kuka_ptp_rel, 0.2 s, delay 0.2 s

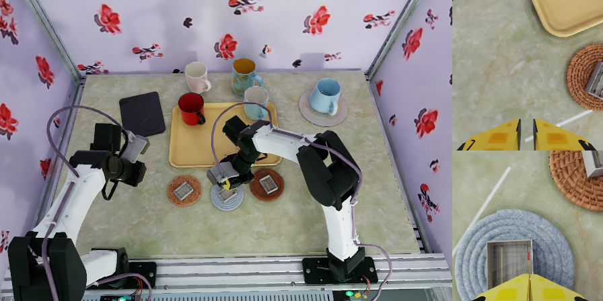R joints 38 119 81 -49 -30 -84, 255 2 35, -28 43 -86, 84 55 0, 0. L joints -3 69 49 -46 10 18, 267 261 117, 37 -19 -91, -40 -92 3, 10. Camera -158 16 955, 51 -1 -86, -2 -100 0

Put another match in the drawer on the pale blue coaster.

R: PTP_REL {A1 0.01, A2 0.10, A3 0.25, A4 -0.25, A5 0.01, A6 -0.14}
R: GRIP(0.0)
L: GRIP(8.1)
